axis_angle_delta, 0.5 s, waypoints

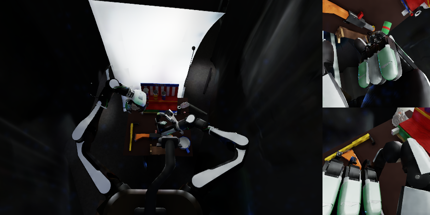R 439 -11 159, 85 29 -43, 51 -61 61, 26, tips 46 97 68, 47 46 72, 21 76 6, 35 74 -11, 48 72 -25. L 439 136 227, -55 13 -83, 17 -95 -26, 37, tips 31 -102 74, 31 -38 76, 20 -73 13, 36 -71 1, 49 -73 -16. Camera -101 -20 1123, 54 0 -84, 0 -100 1

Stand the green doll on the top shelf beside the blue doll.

right position: 9.6 -5.2 0.6; rotation: 0.31 0.68 -0.66 34.1; gripper: 0.0; thumb: 0.0 0.0 0.0
left position: 0.1 0.0 0.0; rotation: -0.24 -0.06 0.97 0.1; gripper: 4.4; thumb: 0.0 0.1 0.0; index: 0.0 0.0 0.0
